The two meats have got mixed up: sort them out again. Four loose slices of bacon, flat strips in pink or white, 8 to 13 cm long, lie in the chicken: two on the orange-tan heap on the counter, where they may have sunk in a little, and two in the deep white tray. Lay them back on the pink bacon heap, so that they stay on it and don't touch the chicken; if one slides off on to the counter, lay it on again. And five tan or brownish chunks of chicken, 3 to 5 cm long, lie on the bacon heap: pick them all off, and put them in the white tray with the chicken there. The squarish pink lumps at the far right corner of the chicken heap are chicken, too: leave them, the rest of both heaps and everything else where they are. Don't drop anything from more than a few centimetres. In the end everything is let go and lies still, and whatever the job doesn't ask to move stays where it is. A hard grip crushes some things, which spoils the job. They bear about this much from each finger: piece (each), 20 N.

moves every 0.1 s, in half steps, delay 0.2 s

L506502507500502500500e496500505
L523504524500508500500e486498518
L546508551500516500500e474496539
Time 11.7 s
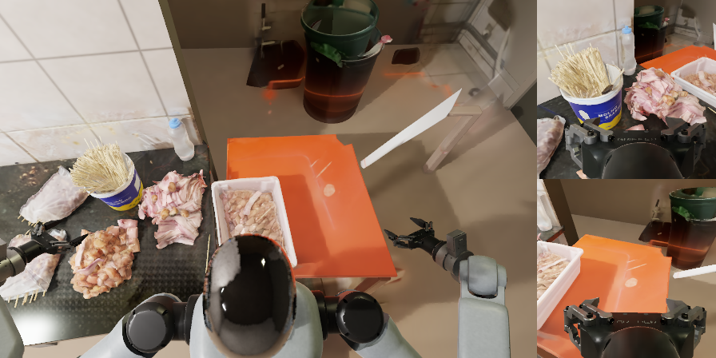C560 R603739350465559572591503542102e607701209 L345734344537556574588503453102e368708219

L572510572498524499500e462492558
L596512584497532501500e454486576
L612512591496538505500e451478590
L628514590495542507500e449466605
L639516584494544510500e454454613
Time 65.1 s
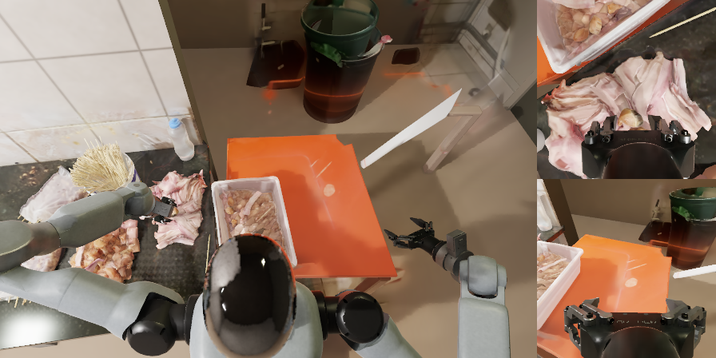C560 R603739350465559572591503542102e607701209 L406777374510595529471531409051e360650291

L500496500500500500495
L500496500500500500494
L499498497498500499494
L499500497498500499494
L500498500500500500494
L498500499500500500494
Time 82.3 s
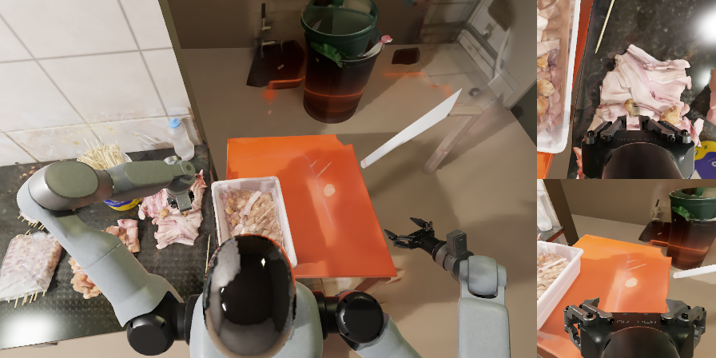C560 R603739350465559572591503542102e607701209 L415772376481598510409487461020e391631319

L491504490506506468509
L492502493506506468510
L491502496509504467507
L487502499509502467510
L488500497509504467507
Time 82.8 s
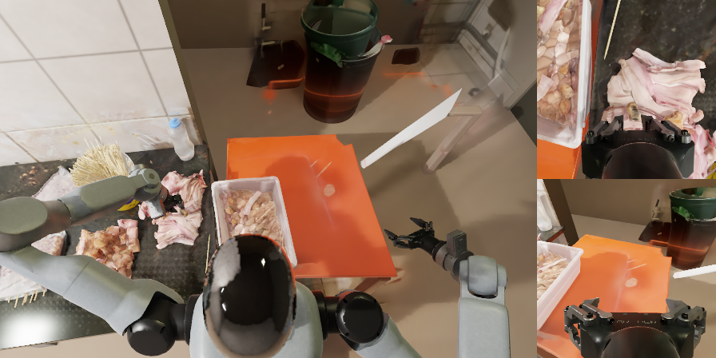C560 R603739350465559572591503542102e607701209 L414772375512598517407517468028e369640300

L489500500505502483500
L493502501e497502492
hold
hold
hold
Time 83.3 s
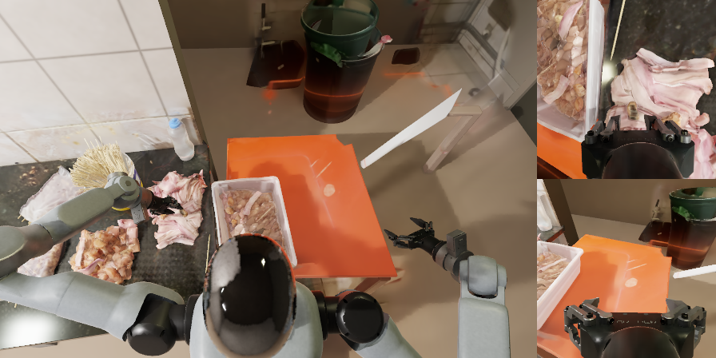C560 R603739350465559572591503542102e607701209 L412772374531592522411537472038e359651287

hold
L503504499503492499496
L506508496504486500500
L509510489502488501500
L511510489500490500494e500496500
L509512493502488501495
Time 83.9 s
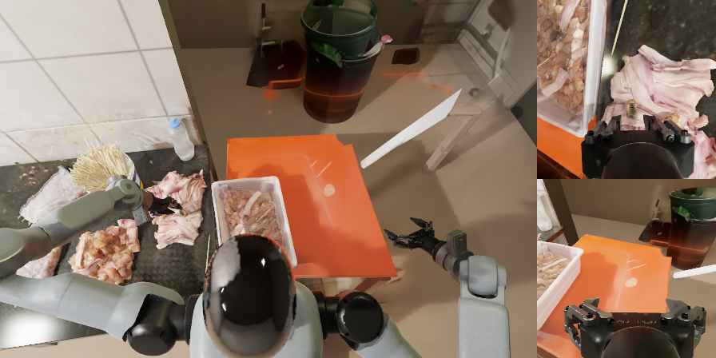C560 R603739350465559572591503542102e607701209 L411773375530592526413537468035e359651286

L507512492502490501500
L509512493
L508512497
L506510500
L506510502
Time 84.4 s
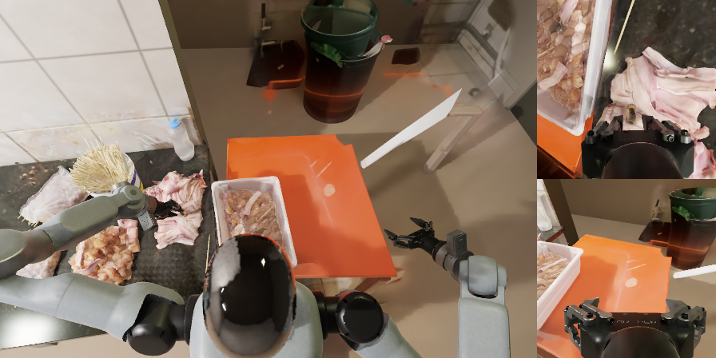C560 R603739350465559572591503542102e607701209 L413776374527592529416537460030e358652286

L505510504
L505508504
L504508506
L503510508
L502510505
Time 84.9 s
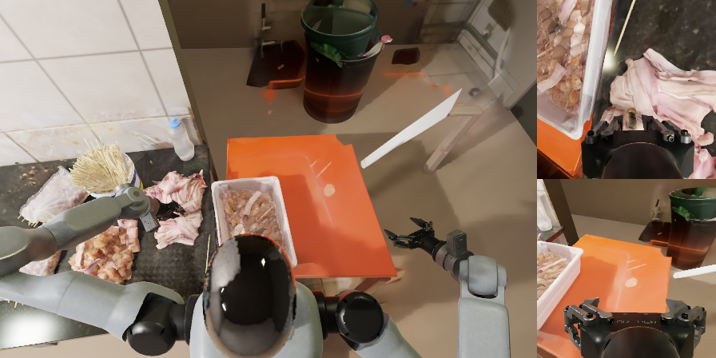C560 R603739350465559572591503542102e607701209 L414779374527592529416538460030e359653288

L501504503
hold
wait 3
L500500500500500500495
L502498501500500500495
L502498501500500500494
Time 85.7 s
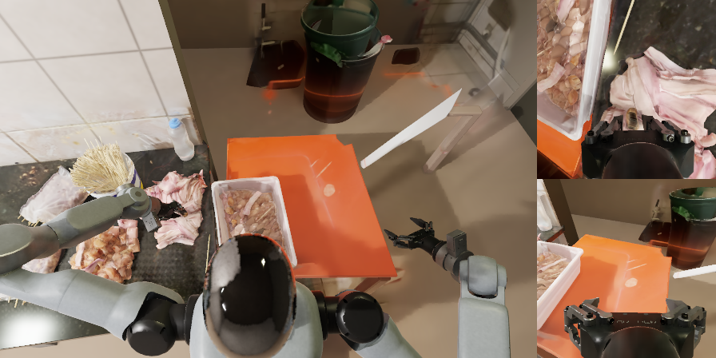C560 R603739350465559572591503542102e607701209 L414780375527592529416538461030e359653290

L502498501500500500494
L502500501500500500494
L502500501500500500494
L500500500500500500494
L500500500500500500494
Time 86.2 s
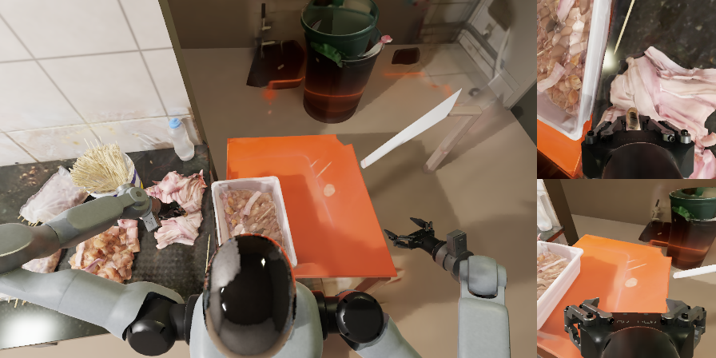C560 R603739350465559572591503542102e607701209 L415780375527592529416538461021e359653290

L500500500500500500494
L500500500500500500494
L500500500500500500495
hold
hold
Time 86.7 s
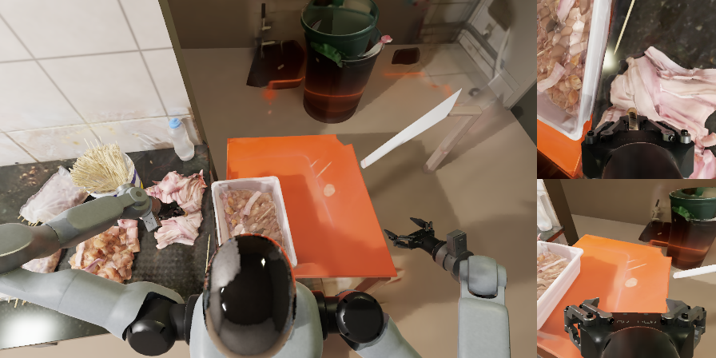C560 R603739350465559572591503542102e607701209 L415780375527592529416538461013e359653290

hold
L502506501
L504508501
L501506503
L500500500
L499496497
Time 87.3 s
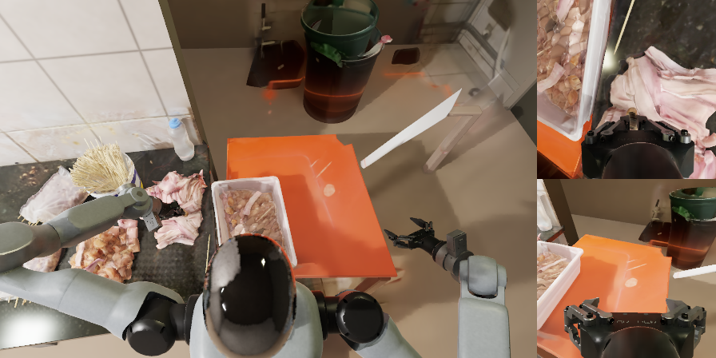C560 R603739350465559572591503542102e607701209 L415781375527592529416537461012e359653291

L499494497
L500500500
L500500500
hold
hold
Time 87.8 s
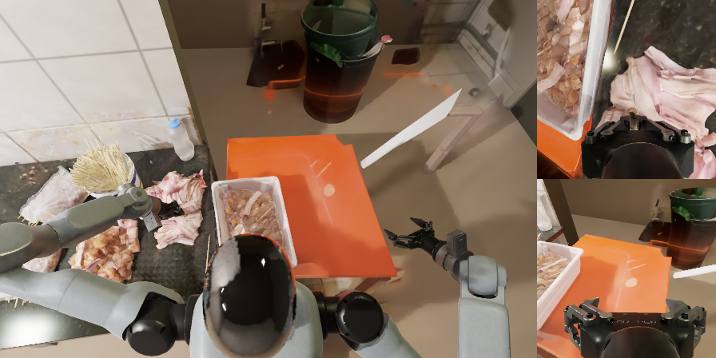C560 R603739350465559572591503542102e607701209 L415780375527592529416537461012e359653290

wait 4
L498498499
L498494499
L495486496
L493478491
L497458490
L499442491
L501462498
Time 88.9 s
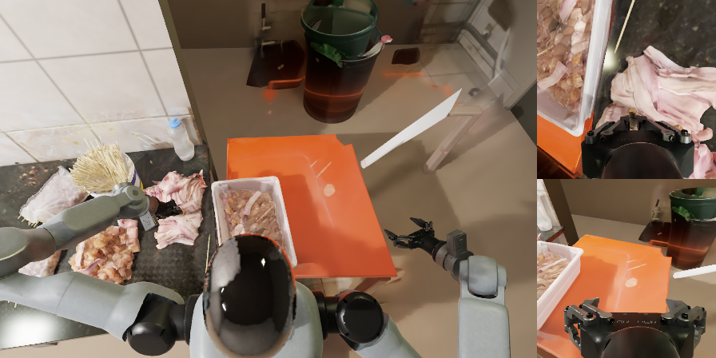C560 R603739350465559572591503542102e607701209 L413776374527592530416538460012e358652287

L501490498
L500502494
L500502496
hold
hold
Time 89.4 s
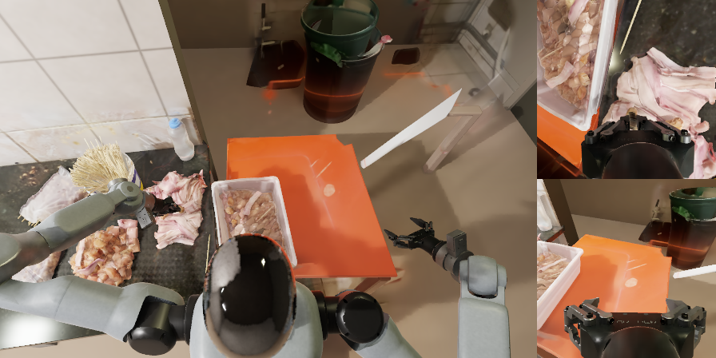C560 R603739350465559572591503542102e607701209 L413770374527591530416538460012e359649283

L505486498
L510472497
L528478500500508504500
L546494499497514507500
L564504496494522510500
L570510498494528515500
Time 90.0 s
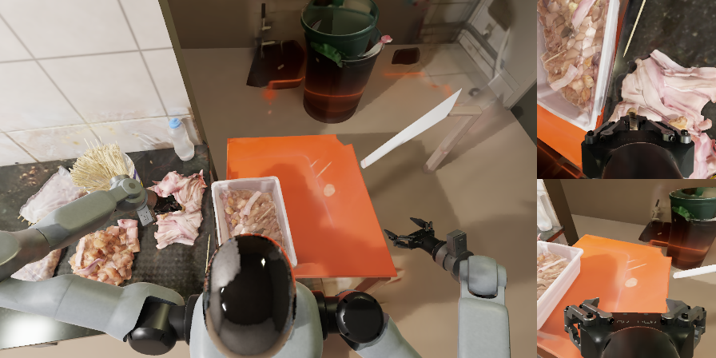C560 R603739350465559572591503542102e607701209 L415766374526592529415536462012e360647283

L548508498496518509500
L546508497496516509500
L559512498494520510500
L561508503496522511500
L557512503496520511500
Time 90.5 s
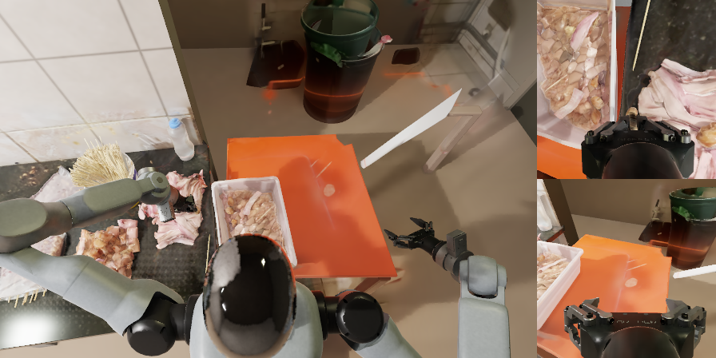C560 R603739350465559572591503542102e607701209 L432769373521596519406525478012e371639301

L566512503496522511500
L559510502496520509500
L558510502496522511500
L564512502495524513500
L552508506496518509500
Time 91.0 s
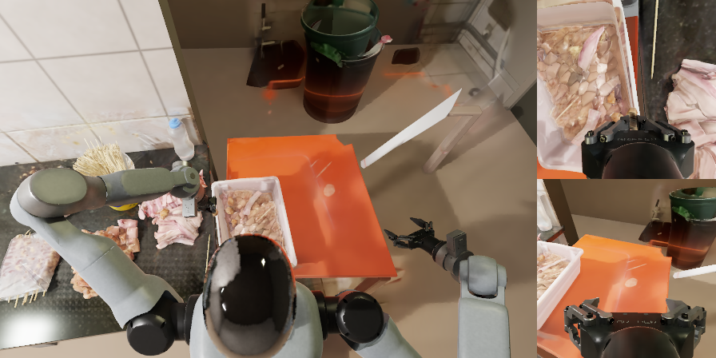C560 R603739350465559572591503542102e607701209 L447771372514598510401515496012e387634318

L547514506496516509500
L556520505496518511500
L553516502497516507500
L547522506498516506500
L552534504496518509500
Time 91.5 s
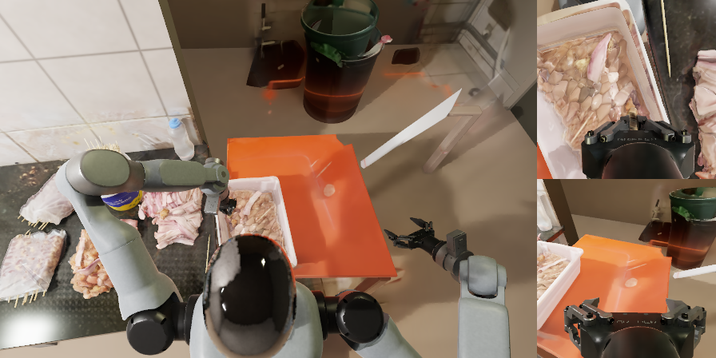C560 R603739350465559572591503542102e607701209 L460775371506600504401506512012e404634330

L557536503496518509500
L543542505498512506500e532552543
L532554506499508504500e511566541
L520560504
L510554506
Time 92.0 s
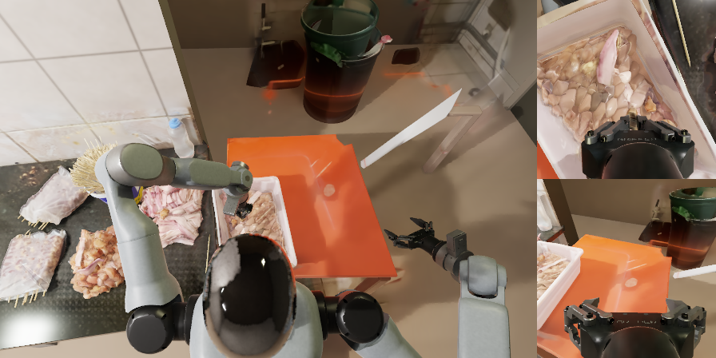C560 R603739350465559572591503542102e607701209 L473785371499600500404499527012e418642341

L504538506
L501526503e480542513
L502512505500500500516e475532507
L503504503501498498516
L502500505501500498511
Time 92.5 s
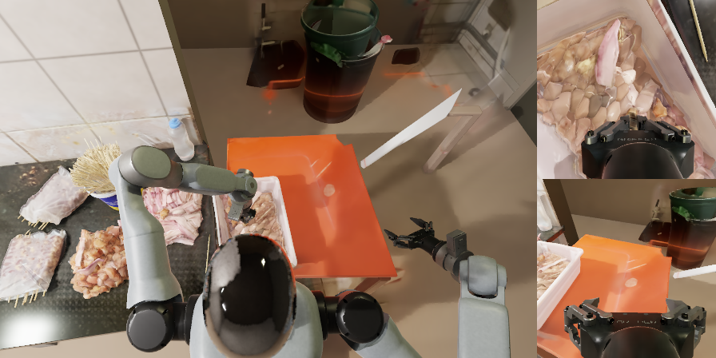C560 R603739350465559572591503542102e607701209 L474795371498600500404498529012e418652346

hold
hold
hold
hold
L502488501
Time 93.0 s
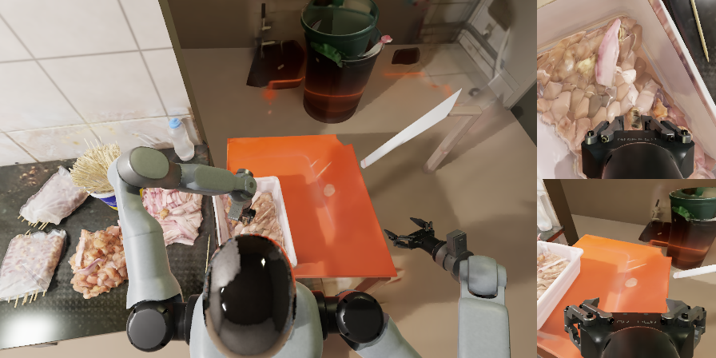C560 R603739350465559572591503542102e607701209 L474796372499600500404499528027e416654346

L502476501
L500452500
L498436499e473472481
L500458500e479486487
L503488499
L499500493
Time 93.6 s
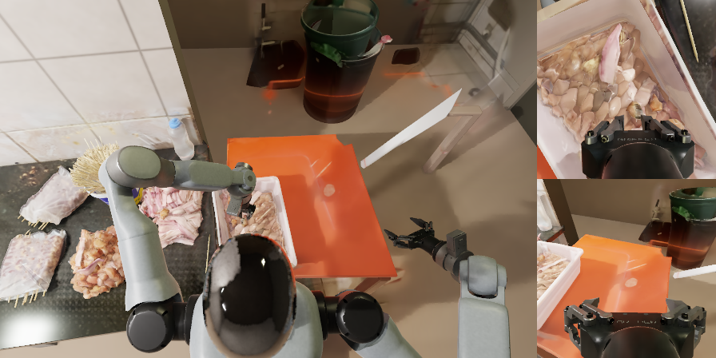C560 R603739350465559572591503542102e607701209 L475786372499600500404499528027e413650344

L498500495
L500500496
hold
hold
hold
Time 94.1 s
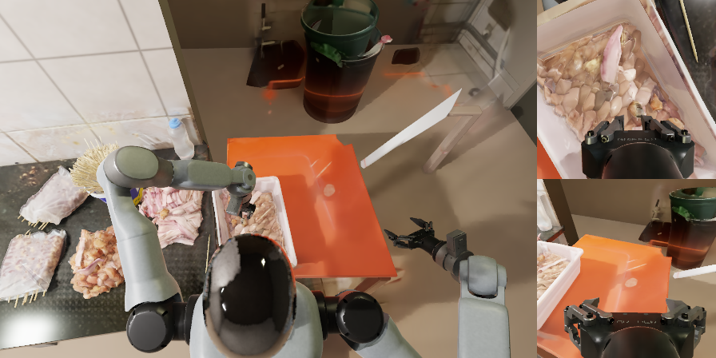C560 R603739350465559572591503542102e607701209 L475785372500600500404500528027e413650344

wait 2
L501508524502504501505
L504514549502510501505
L507520568500512500512
L507520569500512500510
L507516563501510498506
L508512551501508498500e504532512
L504508534
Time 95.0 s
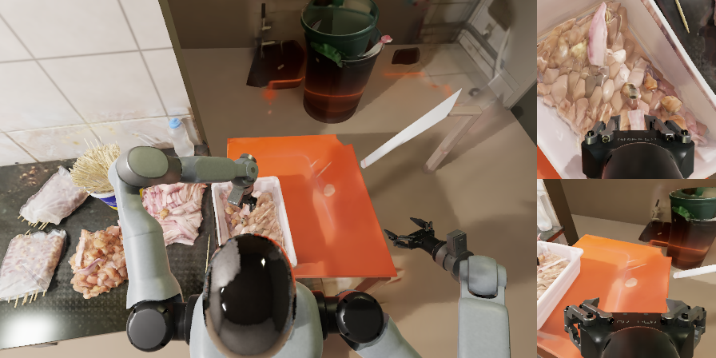C560 R603739350465559572591503542102e607701209 L476789384498600500408499538039e416655347

L506512524
L504516521501502498500
L504518517
L503514514500502500500
L504510512
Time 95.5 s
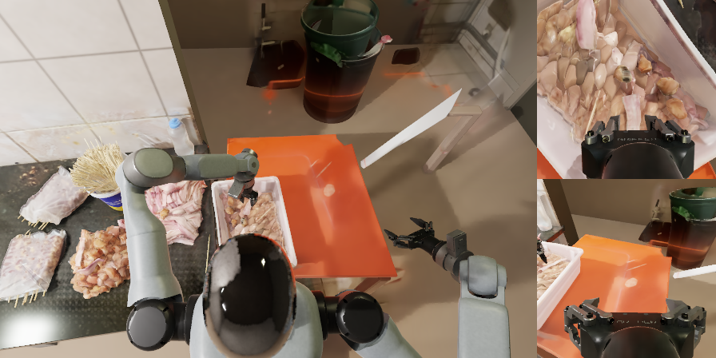C560 R603739350465559572591503542102e607701209 L476792390499600500409499542040e418660349

L504510512
L502510512
L502510512501502498500
L503508510
L502504505
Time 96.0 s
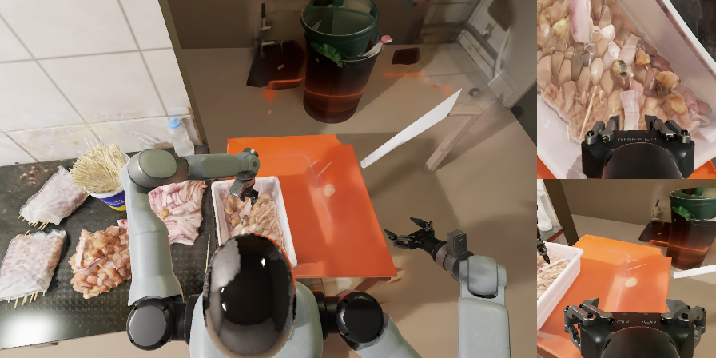C560 R603739350465559572591503542102e607701209 L477795393499600500410499543040e419663350

L501502503e508498501
hold
L499500504
hold
hold
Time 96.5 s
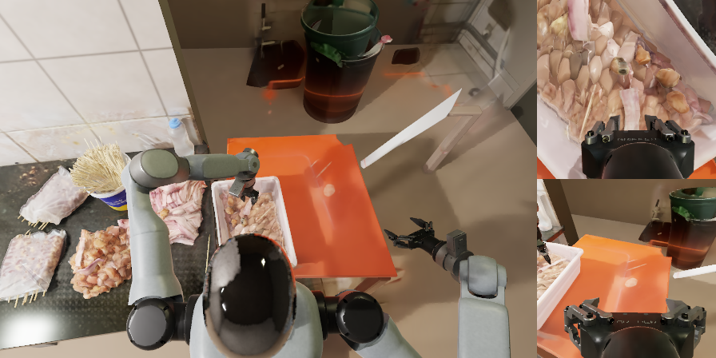C560 R603739350465559572591503542102e607701209 L477796394499600500410499544040e420663350

hold
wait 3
L501506503
L503510503
L502514501
L500516500
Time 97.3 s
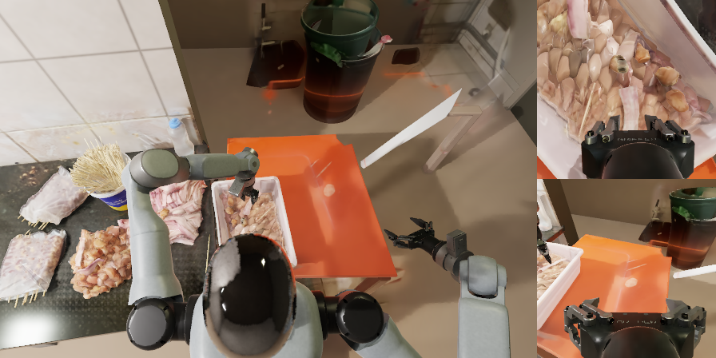C560 R603739350465559572591503542102e607701209 L477796395500600501410499543040e420663350

L498516499
L498514499
L501514498
L501516498
L499516497
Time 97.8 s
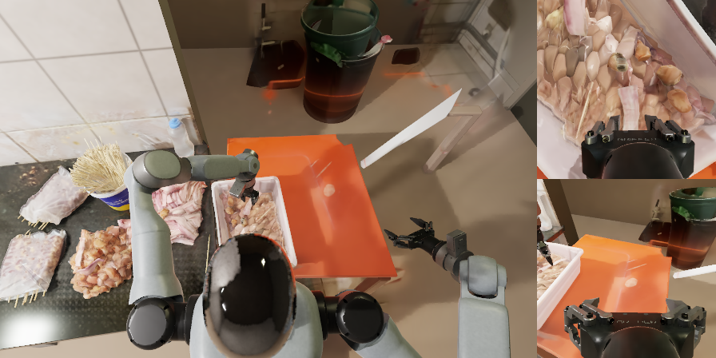C560 R603739350465559572591503542102e607701209 L477799395500600501410499543040e421665351

L499516497
L501516498
L501514498
L500500500
L500500500
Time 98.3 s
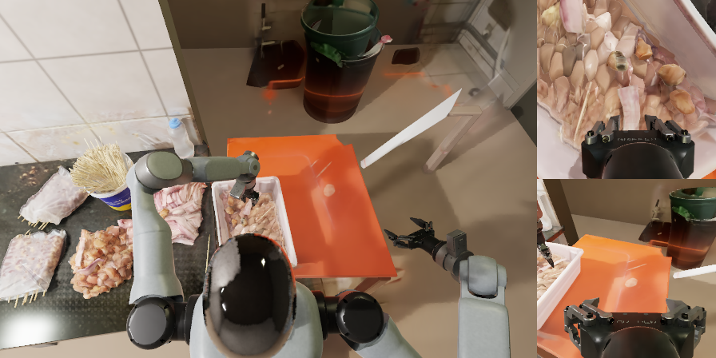C560 R603739350465559572591503542102e607701209 L477802395500600501410499543040e421667351

L501500498
hold
L501500498500500500495
L501498498500500500495
L501498498500500500494
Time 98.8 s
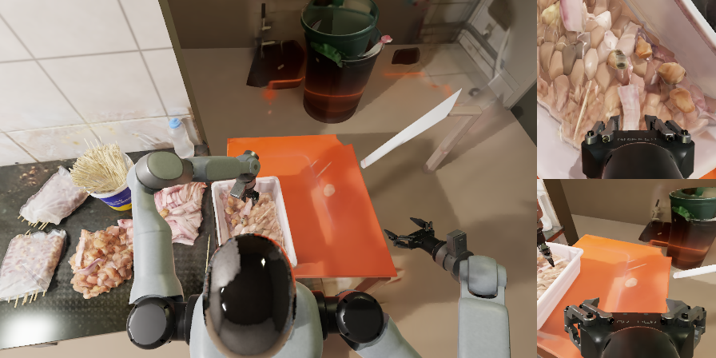C560 R603739350465559572591503542102e607701209 L477802396500600501410499543040e421667351

L501498498500500500494
L501500498500500500494
L501500498500500500494
L501500498500500500494
L501498498500500500495
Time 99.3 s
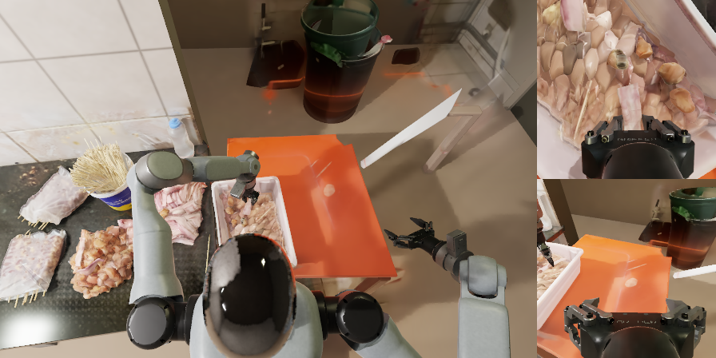C560 R603739350465559572591503542102e607701209 L477801396500600501410499543031e421667351

L501496498500500500495
L500494500500500500507
L500484500
L500476500
L499454502
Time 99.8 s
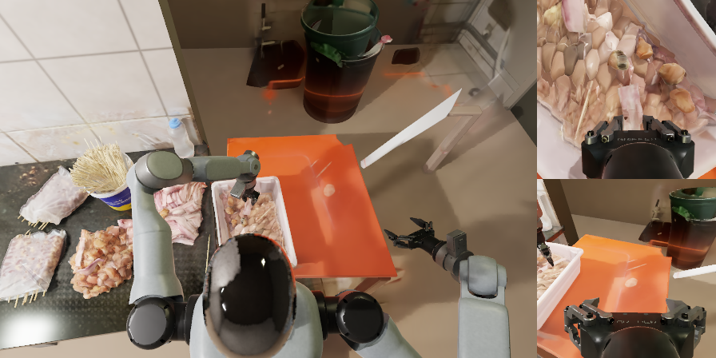C560 R603739350465559572591503542102e607701209 L478800395499600501410499543030e421666351

L498438499
L499458502
L500488500
L498504495
L497504497
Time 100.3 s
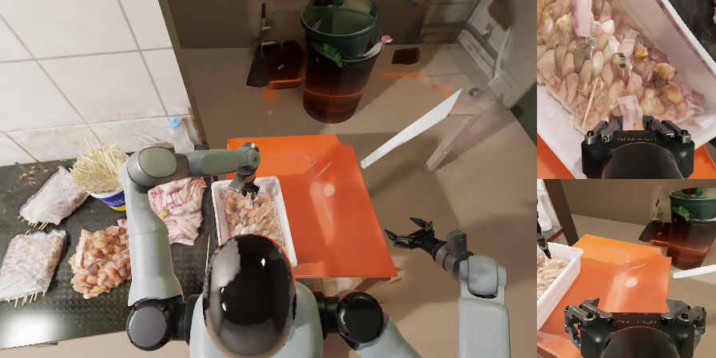C560 R603739350465559572591503542102e607701209 L478790396500600502410499543030e420660349

L497504497
L497504497
L497502497
hold
hold
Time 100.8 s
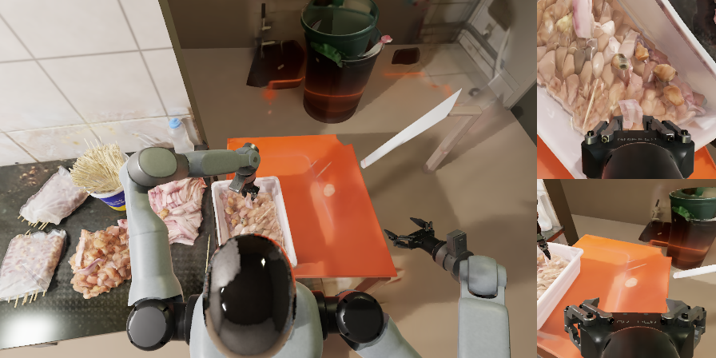C560 R603739350465559572591503542102e607701209 L478790396500600501410499543030e420660349

hold
hold
hold
hold
hold
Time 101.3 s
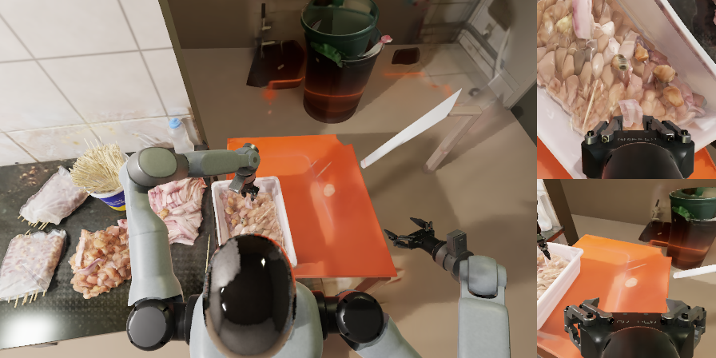C560 R603739350465559572591503542102e607701209 L478791395499600501410499543030e420660349

hold
hold
hold
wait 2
L499482502
L499462502
